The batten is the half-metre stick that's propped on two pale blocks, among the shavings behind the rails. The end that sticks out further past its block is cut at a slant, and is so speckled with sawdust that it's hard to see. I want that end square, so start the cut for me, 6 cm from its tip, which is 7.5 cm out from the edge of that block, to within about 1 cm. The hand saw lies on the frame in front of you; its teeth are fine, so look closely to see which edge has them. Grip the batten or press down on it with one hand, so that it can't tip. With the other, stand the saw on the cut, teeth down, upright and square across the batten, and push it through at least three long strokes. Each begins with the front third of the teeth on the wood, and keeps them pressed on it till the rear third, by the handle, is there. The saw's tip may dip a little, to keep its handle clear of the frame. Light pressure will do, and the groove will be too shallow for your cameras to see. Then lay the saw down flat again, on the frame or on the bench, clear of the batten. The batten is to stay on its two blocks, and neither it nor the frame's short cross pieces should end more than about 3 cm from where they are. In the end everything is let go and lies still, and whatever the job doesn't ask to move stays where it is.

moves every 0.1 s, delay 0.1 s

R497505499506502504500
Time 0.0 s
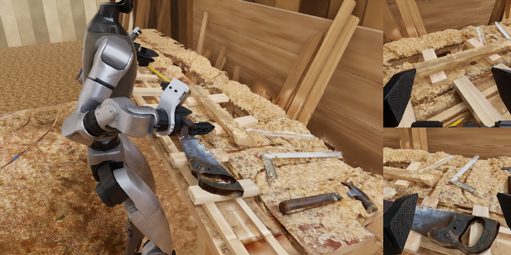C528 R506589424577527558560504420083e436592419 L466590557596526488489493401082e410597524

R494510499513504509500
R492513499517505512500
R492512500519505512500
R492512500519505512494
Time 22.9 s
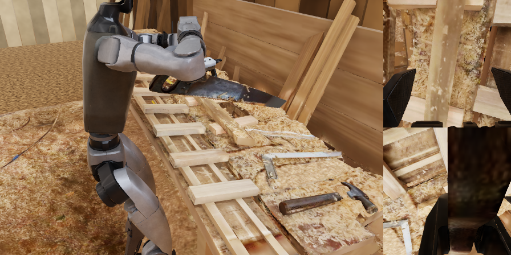C528 R498590483498596529490471595017e498553424 L514615533524592470413507452082e459575551

R501516486493493492490e497493495 L516504492506505501500
R501515486493492493490e497491496 L514504496506504501500
R502514486493492493490 L514502496506504500500
R500515486493491494490 L514501495505504499500
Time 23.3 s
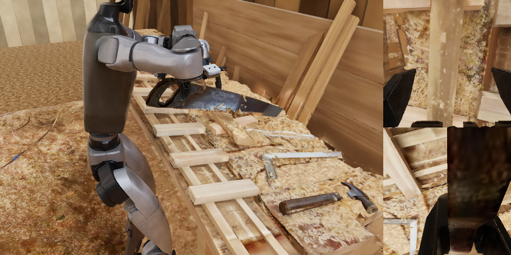C528 R495598475499599514478486597017e497552422 L517620529517595473409504458082e464576547

R504508493497494494490 L512497498504503498500
R506505495498496494490 L511496498504502498500
R506504496499496494490e498492499 L512494498504502498500
R505504495498496494490e498490499 L512494497504502498500e509491496
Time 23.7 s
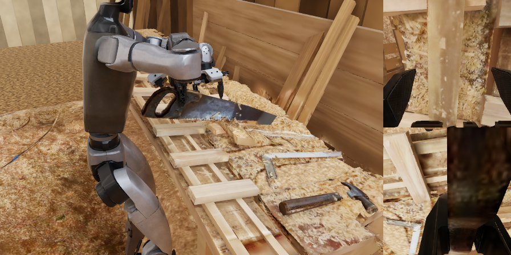C528 R493602470500600506471494595017e496552421 L517623527514596475408503461082e467576545

R506503497499496495490 L511494499503502497500e508491497
R505503499500497496490 L509494497502502498500
R507502501501498495490 L509494498501501498500
R507501502501498495490 L510492498501501497500
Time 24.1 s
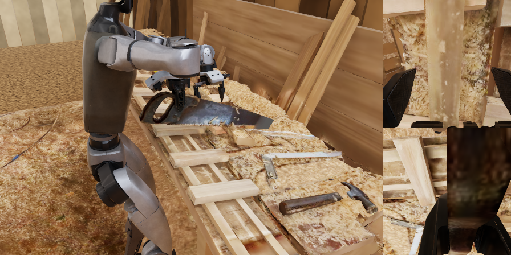C528 R491603467501600502467499594017e496550421 L518624527512597477408503462082e468575544

R507501502501498495490 L510491497501502497500
R508500502501498495490e499492501 L510491497502502497500
R508501502501498495490e499491501 L510491497502502497500
R508500503502499496490 L510491497502501496500
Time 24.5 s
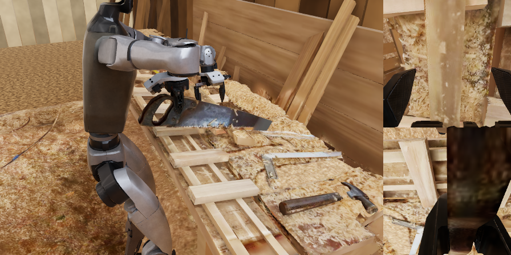C528 R491604465502600499465502594017e496550420 L518624527511597477407502463082e469575544

R507501504503499497490 L510490498501501496500
R508499506503499496490 L510490498501501496500
R508498506503499496490 L510490498501501496500
R508498506503500496490 L510490498501501496500
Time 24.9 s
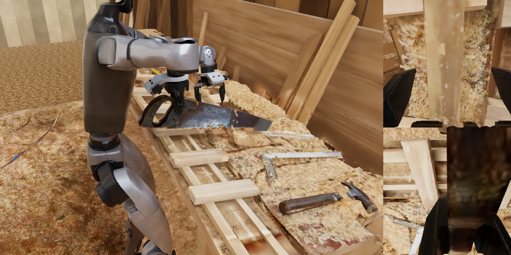C528 R491605464502600499464502593017e496548420 L518625526511597477407502463082e469575544

R508498507503500496490 L510490498501501496500
R508498507503500496490 L510490498501501497500
R508498507503500496490 L510490499501501497500
R508498507503499497490 L509490499501501496500
R508498507503499497490 L509490499501501496500
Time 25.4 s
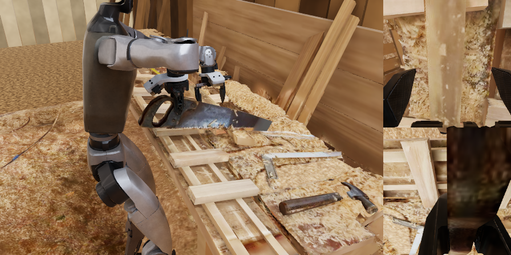C528 R491605465502600499464502593017e496548420 L518625526511597477407502463082e469575543

R508498507503500496490 L509489498501501496500
R508498507503499496490 L509490499501501496500
R508498507504500496490 L509490499501501497500
R508498507504499496490 L509490499501501496500
R508498507503500496490 L509490500501500497500
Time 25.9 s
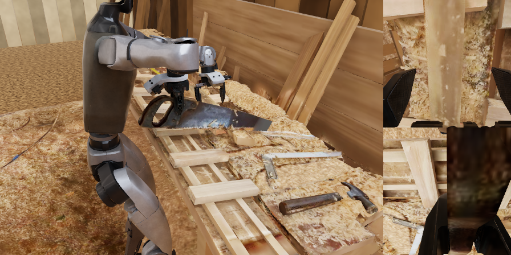C528 R491605464502600498464502593017e496548420 L518625526511597477407502463082e469575543

R508498507503500496490 L509489499501501496500
R508498507503500496490 L509490499501501496500
R508498507503499496490 L509490499501501496500
R508498507503499497490 L509490499501501497500
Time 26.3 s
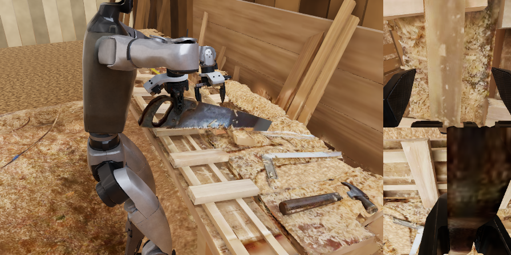C528 R491605464502600498464502593017e496548420 L518625526511597477407502464082e469575543

R508498507503499497490 L509490499501500497500
R508498507504500496490 L509490500502500497500
R509498507504500496490 L509489499502501496500
R509498507503500496490 L509489498501501496500
R508498507503500497490 L510489498501501496500
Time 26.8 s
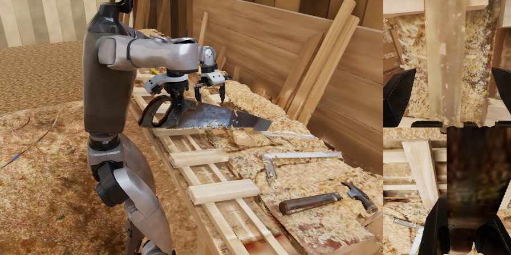C528 R491605464502600498464502593017e495548420 L518625526511597477407502463082e469575543

R509498507503500496490 L509490499501501496500
R509498508504500496490 L509490499501501496500
R509498507503499496490 L509490499501501496500
R506498506504500495490 L512500497501501496493
R504498505504500494490 L516509496501500496493
R503498505504500494490 L516516497502499497489
